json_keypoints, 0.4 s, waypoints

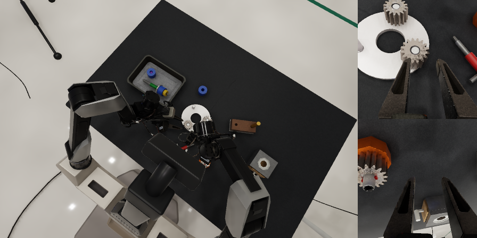R 331 -111 85, 22 -15 -96, 97 7 21, 33. L 337 68 66, 37 -81 -45, -89 -45 9, 29. Camera 208 -21 855, 18 13 -98, 59 -80 0
{"right": {"points": [304.3, -92.7, 200.3, 305.2, -112.7, 79.2, 356.4, -109.0, 90.3]}, "left": {"points": [293.6, 165.6, 120.2, 315.8, 57.1, 68.0, 359.1, 79.0, 63.6]}}

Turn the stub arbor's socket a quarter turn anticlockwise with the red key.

{"right": {"points": [240.3, -5.8, 195.3, 260.3, -53.4, 83.8, 298.2, -16.5, 87.4]}, "left": {"points": [361.0, 223.5, 124.4, 362.3, 106.3, 88.8, 410.6, 117.3, 88.7]}}
